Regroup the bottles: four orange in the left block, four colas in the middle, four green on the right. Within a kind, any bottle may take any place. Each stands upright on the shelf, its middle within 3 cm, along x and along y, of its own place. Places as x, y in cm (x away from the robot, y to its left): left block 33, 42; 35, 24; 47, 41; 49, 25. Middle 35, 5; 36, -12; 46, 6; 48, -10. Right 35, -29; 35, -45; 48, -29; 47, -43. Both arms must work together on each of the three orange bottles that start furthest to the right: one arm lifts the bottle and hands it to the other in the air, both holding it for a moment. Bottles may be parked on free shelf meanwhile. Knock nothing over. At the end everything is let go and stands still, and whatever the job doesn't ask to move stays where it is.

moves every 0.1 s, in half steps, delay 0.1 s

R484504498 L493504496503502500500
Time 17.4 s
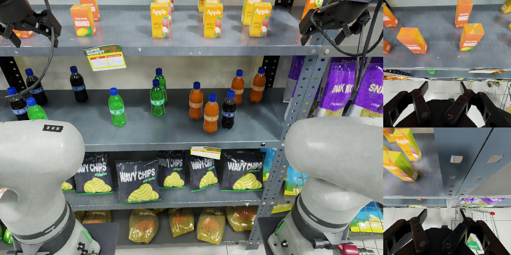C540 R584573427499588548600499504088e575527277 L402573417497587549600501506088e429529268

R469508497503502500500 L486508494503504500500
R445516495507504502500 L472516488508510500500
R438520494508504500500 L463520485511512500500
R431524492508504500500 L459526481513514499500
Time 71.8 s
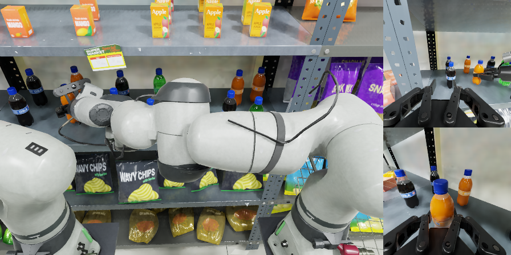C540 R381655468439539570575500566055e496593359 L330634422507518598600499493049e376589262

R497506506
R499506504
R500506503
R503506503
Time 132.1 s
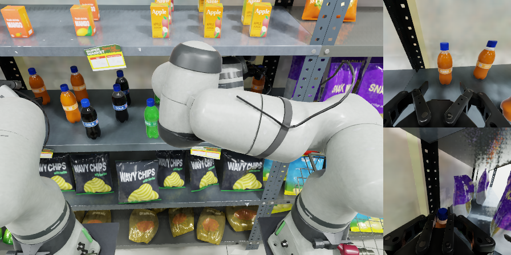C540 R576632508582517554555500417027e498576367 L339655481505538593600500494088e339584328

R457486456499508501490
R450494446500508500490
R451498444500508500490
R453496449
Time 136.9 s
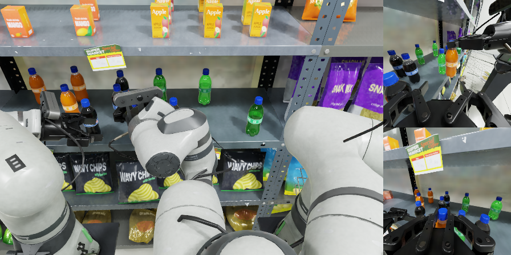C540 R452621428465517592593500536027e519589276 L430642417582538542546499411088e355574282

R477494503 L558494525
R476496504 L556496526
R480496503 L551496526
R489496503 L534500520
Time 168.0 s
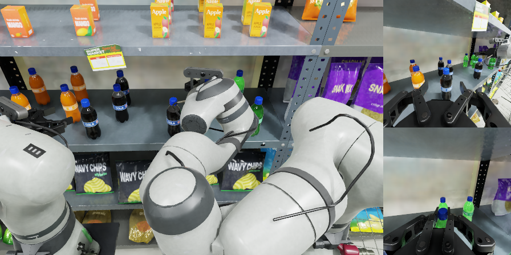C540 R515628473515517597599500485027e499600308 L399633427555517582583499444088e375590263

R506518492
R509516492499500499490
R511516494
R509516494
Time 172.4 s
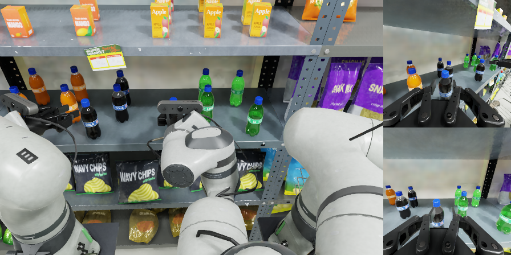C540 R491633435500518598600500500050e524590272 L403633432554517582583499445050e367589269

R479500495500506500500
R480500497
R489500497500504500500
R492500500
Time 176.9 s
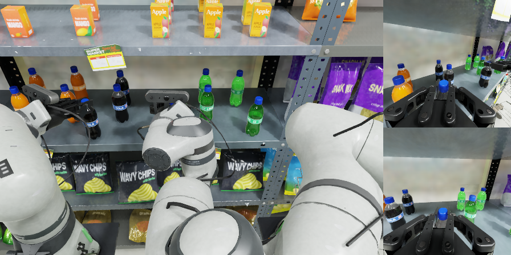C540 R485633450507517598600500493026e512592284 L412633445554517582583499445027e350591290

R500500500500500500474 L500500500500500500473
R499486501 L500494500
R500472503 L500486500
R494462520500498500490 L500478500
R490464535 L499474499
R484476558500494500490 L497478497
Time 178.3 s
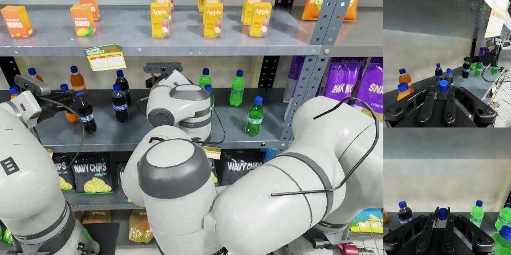C540 R476625479496518598600500504026e496591314 L410626443558518580581500442027e353586285

R475500561501492499490 L492492497500504500490
R477500553500494500490 L494492497500504500490
R480502551500494500490 L493492496500506500490
R481502544 L489494497
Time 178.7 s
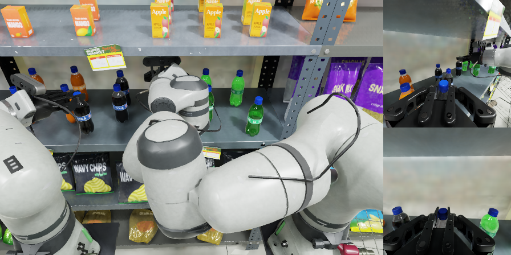C540 R472626491492518598600500509026e493593327 L408625442560518578579500439027e355587282

R484504541501494501490 L492492497501504499490
R485508534 L496492499
R485506531500496500490e498498538 L497494500
R487506527e498494533 L497496500
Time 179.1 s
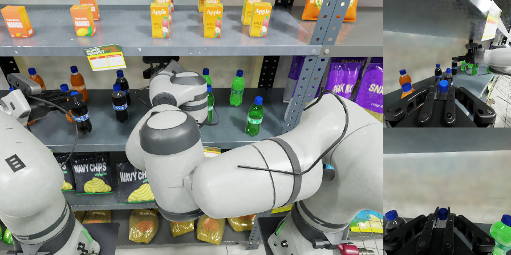C540 R469628498488518598599500512026e493594335 L407624442562518577578500437027e356588281

R487508524500498500490 L500494500
R494506514 L500494500
R496508510 L500494500
R494508506 Le497488503
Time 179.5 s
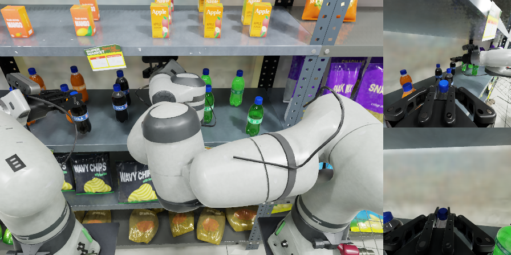C540 R468630503487518598599499513026e493594341 L406624442562518577578500437027e356588281

R493508507 Le497486503
R498508507e501498513
R499508504501498501490e500496511
R494510500
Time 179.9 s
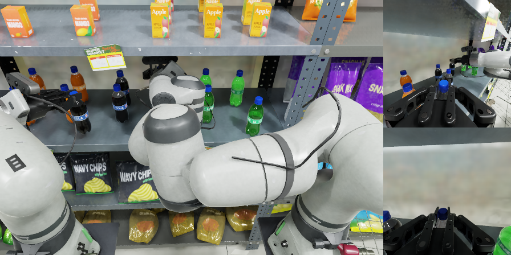C540 R468632504487518598599500513026e493596342 L406624441562517577578500437027e356586281

R497510500
R499506501
R497506500
R497506500
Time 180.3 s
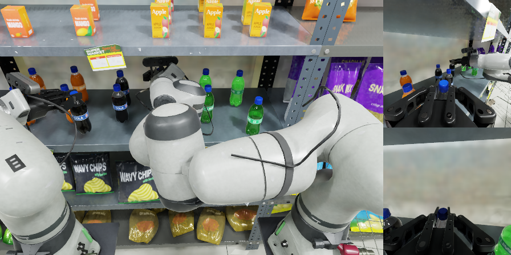C540 R467633504486517598599500514026e493596343 L406624442562517577578500437027e356586281

R497506500
R497506500
R499504499
R499504499
R499504499
R499504499
R500504500
R500504500
R500504500
R500504500
R500504500
R500504500499500499524 L508502500
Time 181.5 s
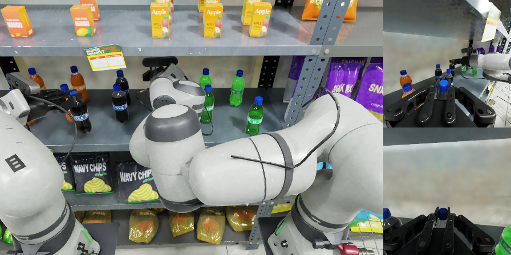C540 R467634504486517598599500514026e493597343 L406624442562517577578500437027e356586281

R500504500499500499524 L517502500
R500504500500500500524 L534502500
R500498500500500500516 L541502499
R501492501501500499507 L545502501500502500490
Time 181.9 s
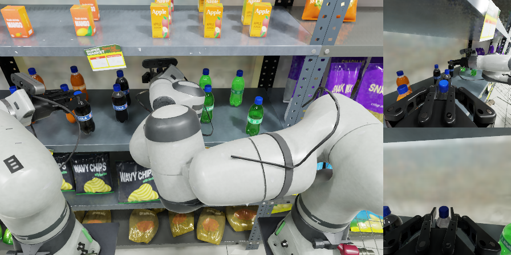C540 R467635504486518597599500514047e493597343 L411624442562517577578500437026e354586283

R500494500 L547504502
R503498486 L548504503
R506498472e496482479 L551504503500500500490
R508500453e495480460 L549502505500502500490
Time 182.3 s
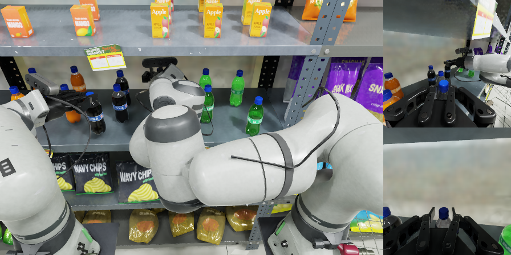C540 R467634503486518598599499514050e493597341 L420625442563517576577500436027e350585290

R509500444 L545504506500504500490
R516500437500502500500 L545504509500504500490
R525498431501504501500 L547504510500504500490
R531498431500508500500 L547504513500506500490
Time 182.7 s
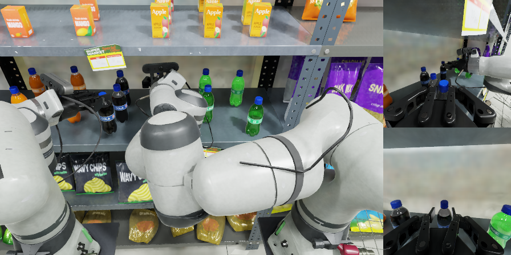C540 R469634493487518598599499514050e493594334 L429625443565518574575499434027e346585299

R539498437500512500500 L545506515500508500490
R547500443500514500500 L539506520500508500490
R550500445500514500500 L541502525501508499490
R554500450500514500500e518498438 L541502527501508499490
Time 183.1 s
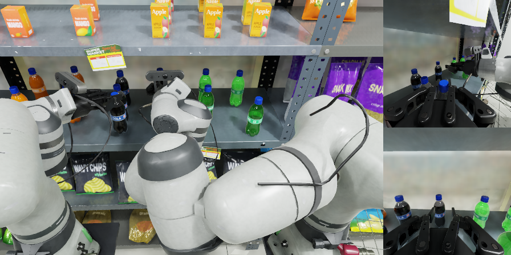C540 R477634479495518598600499505050e495594317 L439627446569518570571500430027e341586313

R554498450500516500500 L539504529501508499490
R556500451500516500500 L538504530499506499490
R556498451500516500500 L536502532499506499490
R560496455500516500500 L538502533500506500490
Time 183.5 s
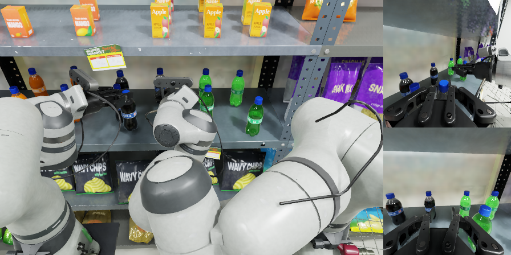C540 R489635470506518598600500494050e500595305 L448628452573518566567500426027e340588326

R560498458500516500500 L538502533
R560498461500516500500 L536500532
R561498460500516500500 L538498530501502499490
R564498463500516500500 L535498530
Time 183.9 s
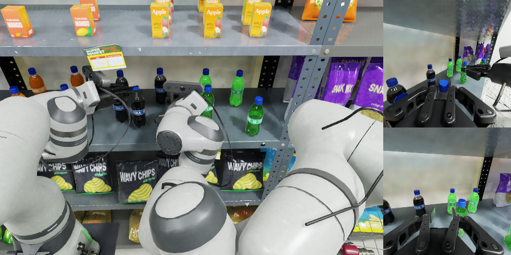C540 R501635462517519597598499482050e505596295 L456629458575518564565500424027e340588340

R563496464500516500500 L532500530e513496565
R564496468500516500500 L531498526e515492564
R564496468501516501500 L534500523
R564498468501516501500 L527502522
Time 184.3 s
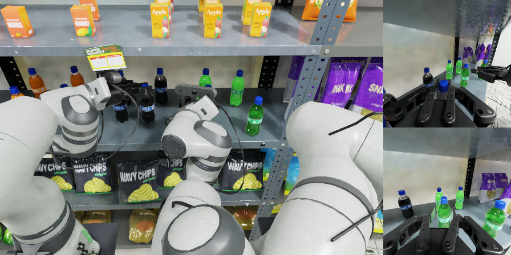C540 R514634455529519594596499471050e511596287 L463629463576518563564500423027e343588352

R565498467500516500500 L524498516499498499490
R564496471500516500500e520488475 L522498517
R563496472500516500500 L524498519
R557498478501514499500 L522500517
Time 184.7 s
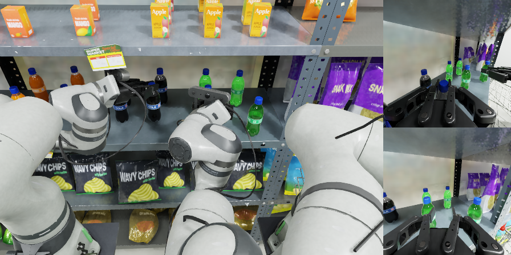C540 R528634449540519590591500460050e516596281 L468629467575518564565499424027e346588361

R551498478501512499500 L518500513
R545498481503512500500e510486487 L517502512
R541496482503512500500e506480492 L515502513
R536500485500510500500 L515502513
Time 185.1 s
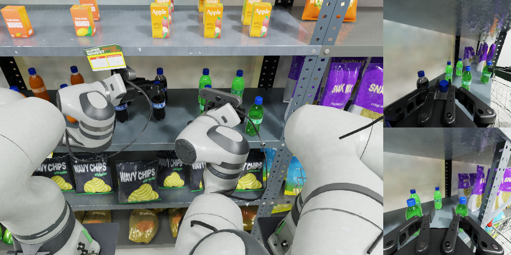C540 R538634445548518586587500451050e518595278 L472629469575518563565499424027e349587367

R533498488500508500500 L515500510501498499490
R531496489500506500500 L513502510
R527498488500506500500 L511506509
R523498489501506501500 L507510507
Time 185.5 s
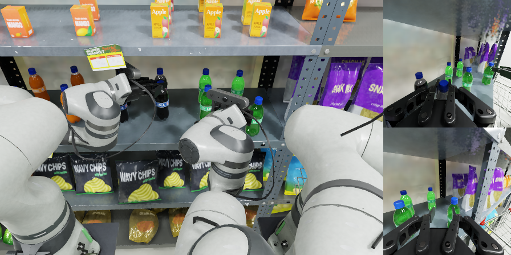C540 R545633443553518583584499446050e518592278 L475630471575518564565499424027e351588371

R520500489503506500500 L504512504e507504510
R513500493e499490499 L501508501e506500509
R510498496501502499500e497486500 L501508501
R513498496500504500500 L500506500
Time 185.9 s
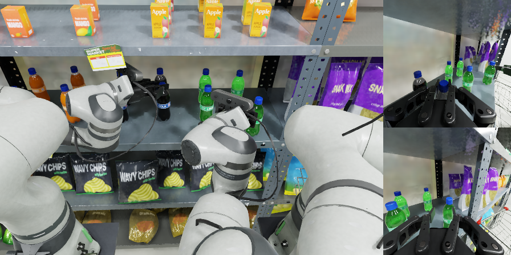C540 R549634441556517581582500443050e519591277 L476632472575517564565499424027e352589373

R511498497 L500506500
R510498496 L500506500
R511498494500502500500 L500508500
R510498496 L500508500
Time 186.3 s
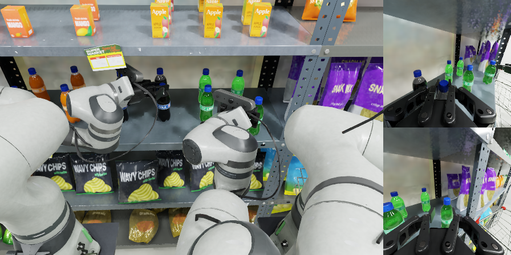C540 R551633440557517580581499442050e518590277 L476633472575518564565499424027e352590373

R506498497 L500506500
R506498497500502500500 L499508499
R506498497 L499508499
Re496488501 L499508499
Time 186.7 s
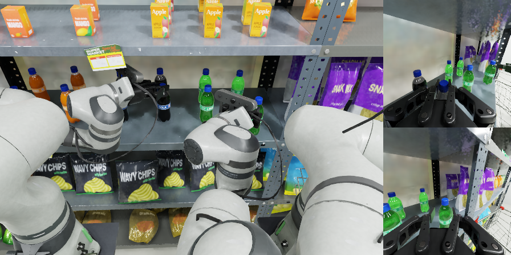C540 R552633440558517579581499441050e518589277 L476633472575517564565499424027e353590373

Re496488501 L499508499
L499508499
L499508499
L500508500
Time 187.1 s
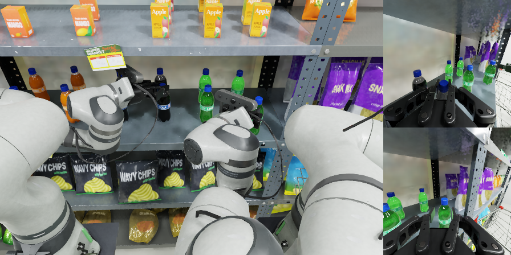C540 R552633440559517579580499440050e518588277 L476633472575517564565500424027e352591373

L500508500
L500508500
L500508500
L500508500
L500508500
L500508500
L500508500
R504500507 L500508500499500501523
R510500513 L500508500499500501523
R514502520 L500508500499500501523
